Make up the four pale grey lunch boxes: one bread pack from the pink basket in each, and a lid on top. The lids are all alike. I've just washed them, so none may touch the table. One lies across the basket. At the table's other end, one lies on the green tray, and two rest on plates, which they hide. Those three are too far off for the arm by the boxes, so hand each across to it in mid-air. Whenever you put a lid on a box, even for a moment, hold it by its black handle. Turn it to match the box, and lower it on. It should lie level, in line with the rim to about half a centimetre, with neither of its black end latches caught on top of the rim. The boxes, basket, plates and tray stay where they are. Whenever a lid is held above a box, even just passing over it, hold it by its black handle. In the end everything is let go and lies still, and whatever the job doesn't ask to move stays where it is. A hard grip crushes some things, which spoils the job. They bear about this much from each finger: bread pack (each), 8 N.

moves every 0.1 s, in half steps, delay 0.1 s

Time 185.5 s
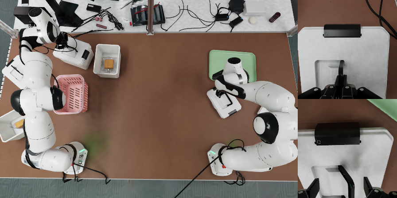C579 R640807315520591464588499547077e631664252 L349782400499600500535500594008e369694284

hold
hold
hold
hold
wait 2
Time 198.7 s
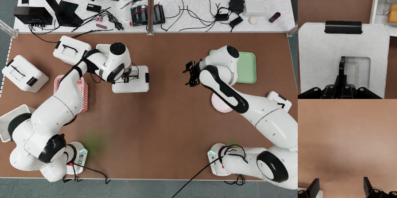C579 R556749328462592494516500401077e624653223 L463755332499600498492502600008e392661241

R584504481499488503500 L386500483504496498493
R582504482499488503500 L387502484504496498493
R582504482497488504500 L387502484505496497493
R583504483499486503500 L388502486505496497493
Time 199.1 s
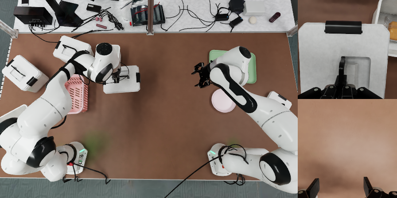C579 R570751326462592492521500402077e626653220 L448755332498600498489502599008e384657237

R584504485499486503500 L389502483505494497493
R587504486499486503500 L389502483505494497493
R589506487499486503500 L392502484505494497493
R592506488500486500500 L392502484505496497493
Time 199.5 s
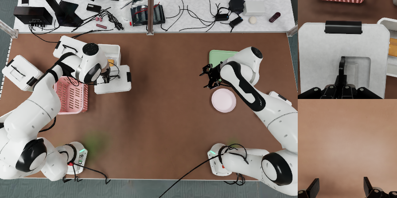C579 R584752324461591489527500404077e628652218 L433755332498600498485502599008e377655233

R592506488500486500500 L395502485505496497493
R590506489499486498500 L395502485505496497493
R590506489499486498500 L395504485505496497493
R590506489500486500500 L395504485505496497493
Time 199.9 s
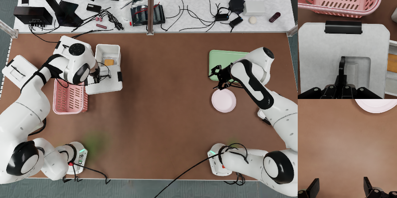C579 R598754323461591487533500405077e630652218 L418755332498600498482502598008e371653229

R590508489500486500500 L396504484505496497493
R591508491500486500500 L397504486505496497493
R592508492499486498500 L399504485505496497493
R590510493499486498500 L399504485505496497493
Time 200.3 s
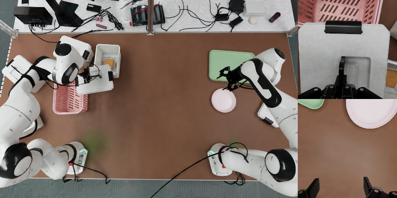C579 R611755321462591485537501407077e631652218 L405756332498600498479502598008e366652226

R591510495499486498500 L401506484505496497493
R591512499497486499500 L401506484505496497493
R594512500497486499500 L403506484505496497493
R596512504497486499500 L402506482505494497493
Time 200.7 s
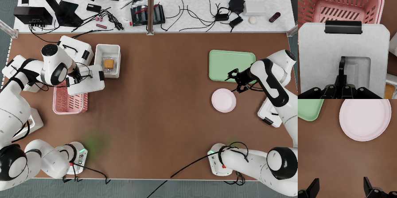C579 R626757318463591484543501410077e633652218 L388756331498600497476502597008e361652222

R596512508497484499500 L403506481505494497493
R597510512497484499500 L404506478505496497493
R597510512496484500500 L405508475505496497493
R600510513495486498500 L407508475505496497493
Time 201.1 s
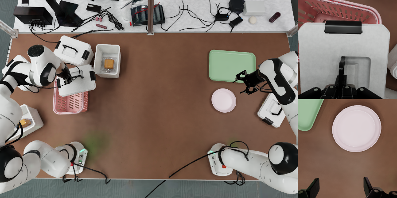C579 R640759316464592482549502413077e635653221 L373756330498600497472502596008e358651219

R602512512495486498500 L408508472507496496493
R602512512496486497500 L409508469507496496493
R602512512497484499500 L410510467505496497493
R602512512496484500500 L411510464505496497493
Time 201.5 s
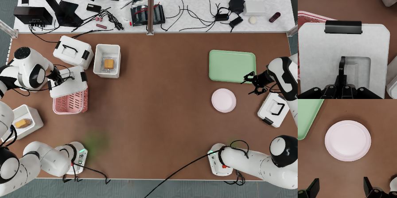C579 R654760315465592480553502415077e637654225 L358757328498600497469502595008e355651216

R604510511496484500500 L412510463506496499493
R605512513495484498500 L414510462506496499493
R606512512495486498500 L415512459506496499493
R606514512495486498500 L417512459505496497493
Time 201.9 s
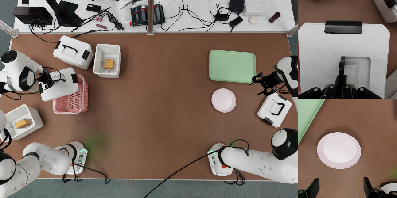C579 R668762313466592478558502419077e641655230 L344758323498600497466502594008e353652212

R606514512495484498500 L418512456507496496493
R606514512495484498500 L419512453507496496493
R606514512495484498500 L421512450508496498493
R608514511495484498500 L425514448506496499493
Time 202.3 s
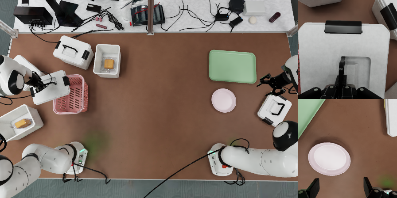C579 R683764312468592476563502422077e644658236 L330759318498600497462502593008e351652209

R608514511495484498500 L429514446506496499493
R608514511495486498500 L429514446506496499493
R608514511495486498500 L430514445508496498493
R610516510496484500500 L431516442507496496493
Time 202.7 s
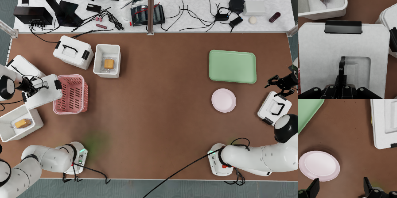C579 R697765311470592474567502426077e649661241 L317760311498600496459502591008e350652205

R611516512496484500500 L435516441507496496493
R611518512495484498500 L436516438508496498493
R611518512495484498500 L438516437506496499493
R608518511495484498500 L439516436506496499493
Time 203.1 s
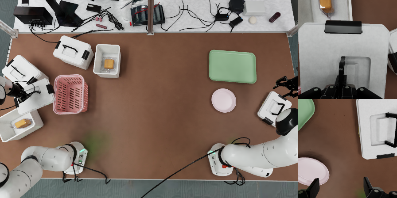C579 R711767309471592473572502430077e654665247 L305761302498600496455502589008e349653201

R608518511495484498500 L443518434506496499493
R610520510495484498500 L445518434508498498493
R610524510495486498500 L447518433508498498493
R610528510496486500500 L448518432508498498493
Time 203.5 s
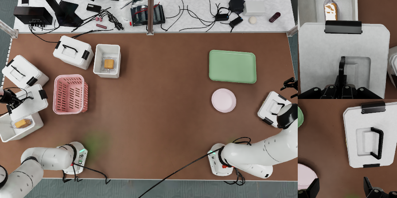C579 R725768308473592471576502435077e660671252 L294762292498600496452503588008e349653197

R610534510496484500500 L451520433509496500493
R608538511493484499500 L453520432509498500493
R606544512493482499500 L454524434509498500493
R603548514495482498500 L454528434508498498493
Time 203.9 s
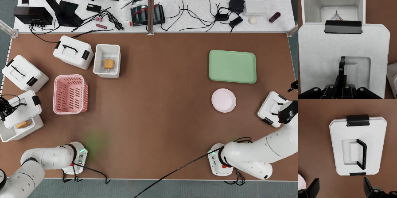C579 R738771307474592470579502438077e667678256 L285764283498600496449503586008e350654194

R575540516496486500500 L473524455506500499493
R549528518496490500500 L476526461506500499493
R527516518496492500500 L480526468507500501493
R514508520497494499500 L479528466507500501493
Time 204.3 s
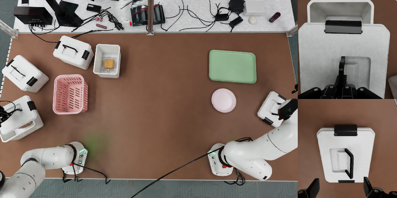C579 R749776306476592468582501442077e674686259 L277766273499600496447503585008e350655191

R509506518 L486526476
R508508516 L488526479
R507508514 L490526485505500502493
R508506512 L490528485
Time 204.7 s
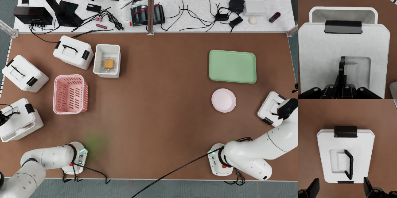C579 R750776307477591467583501444077e675689260 L273768268499600498446501584008e350655190

R506502508 L490528485
R506498504 L493526486
R503496501 L493526486
R500496500 L492526488
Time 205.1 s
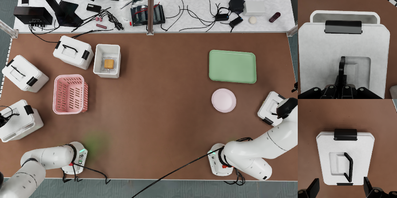C579 R751778309478591466583500445077e676691262 L271769266499600498445501584008e350655190

R497496499 L492526488503500501493
R496498500 L496522491
R496500500 L500520496
R495500498 L502516499
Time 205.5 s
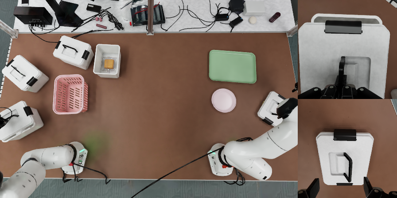C579 R751777309478591466583500445077e676691261 L270770264499600498445501583008e350655191

R496500497 L503516501
R496500497 L504516503
R496500497 L504516503
R496500497 L503514501
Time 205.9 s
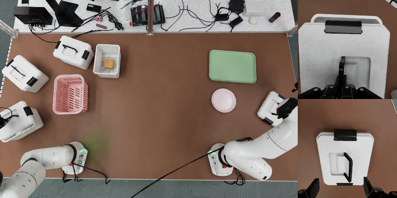C579 R751777309478591466583500445077e676691261 L270771264499600498445501583008e350655191

R496500497 L503510501
R496500497 L503504501
R496500497
hold
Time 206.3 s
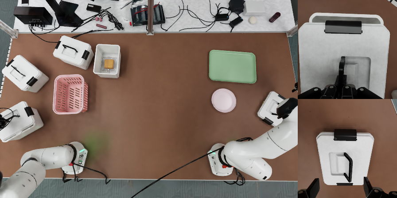C579 R751777309477591466583500445077e676691261 L270773264498600499445500584008e350655191

hold
hold
hold
hold
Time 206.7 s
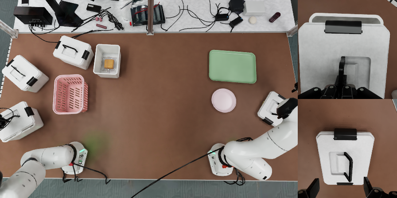C579 R751777308477591466583500444077e676691261 L270773264498600499445500584008e350655191

hold
hold
hold
hold
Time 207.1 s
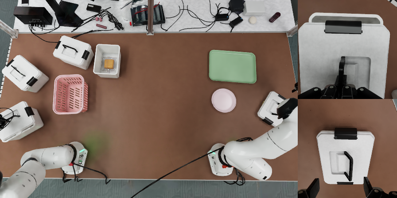C579 R750777308477591466583500444077e676690261 L270773264498600499445500584008e350655191

hold
R504502503
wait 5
R497524490 L489506492
R493548481500502500500 L479510486
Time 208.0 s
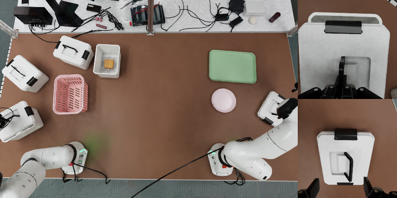C579 R751777308477591466583500445077e676690261 L270772264498600500445499584008e350655191

R486570471498504501500 L471514481
R480580463 L463516480498504501493
R476582461498506501500 L461514484
R475582459500506500500 L462514487
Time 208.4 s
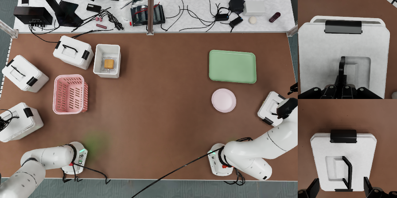C579 R750788305477591466583500444077e675690261 L268774261499600500445499583008e349655190

R474574461500506500500 L468516494
R475562468500506500500 L474516497
R478542478502506499500 L480514501
R480532483502506499500 L484514504
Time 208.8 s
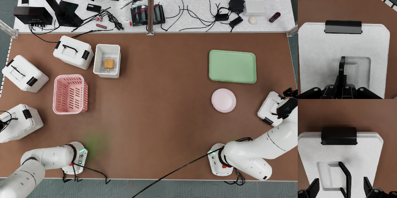C579 R748801300477591466582500443077e675690261 L265775260499600500446500584008e348655192

R482524487 L487512504
R484522490 L487512504
R488518493 L488512504
R488516495 L489512505
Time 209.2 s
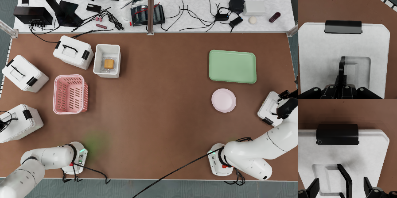C579 R746806297477591466582499443077e674689261 L265776259498600499446500584008e348655194

R492510497 L491510504
R494502501 L491514504
R495498503 L491518504
R496494504 L493522504
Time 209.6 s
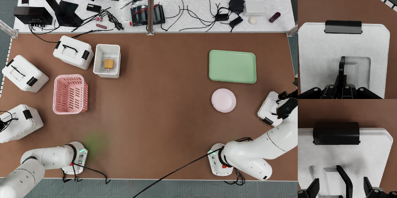C579 R745808296477591465582499443077e674689261 L264777260498600499446500584008e347654195

R496494506 L496524504
R496494506 L496522504
R496496506 L497518504
R497498504 L497514504
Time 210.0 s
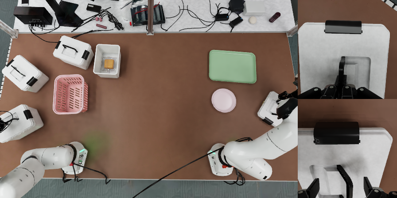C579 R745807296477591466582499442077e674689261 L264779260498600499446500584008e347654196

L497512504
L497510504
L497510504
L496510502
